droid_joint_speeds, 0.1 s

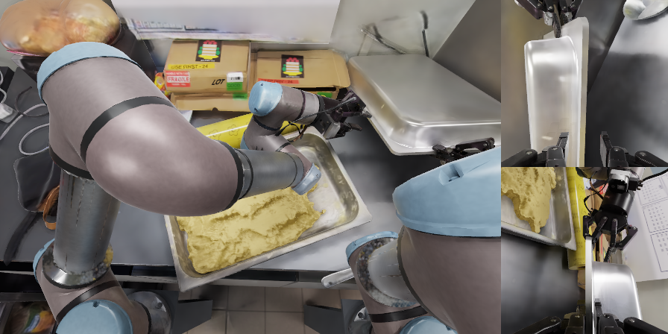R joints 16 -103 134 -81 -34 -28, 402 -413 216, 71 56 -43, 50 3 86, 11. L joints 43 -52 103 -201 -120 -92, 515 -263 174, 15 -88 -44, -40 36 -85, 37. Camera 81 2 769, 43 4 -90, 4 -100 -3

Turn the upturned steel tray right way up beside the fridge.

[0.00, 0.00, 0.00, 0.00, 0.00, 0.00, 1.00, -0.02, 0.04, -0.04, 0.00, 0.02, -0.01, 0.58]
